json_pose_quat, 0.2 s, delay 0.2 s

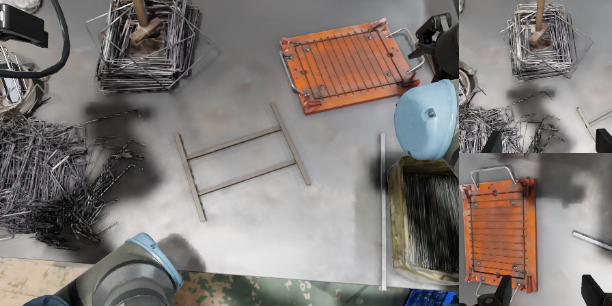R 484 -298 250, 35 4 -93, -90 -27 -35, 70. L 379 333 416, 48 -2 -88, -1 -100 1, 88. Camera 64 -12 775, 41 8 -91, 9 -99 -4
{"right": {"position": [0.484, -0.298, 0.250], "rotation": [0.123, -0.787, 0.589, -0.132], "gripper": 0.070}, "left": {"position": [0.379, 0.333, 0.416], "rotation": [0.007, 0.969, -0.002, 0.245], "gripper": 0.088}}

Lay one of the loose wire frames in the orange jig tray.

{"right": {"position": [0.480, -0.320, 0.265], "rotation": [0.127, -0.783, 0.591, -0.146]}}
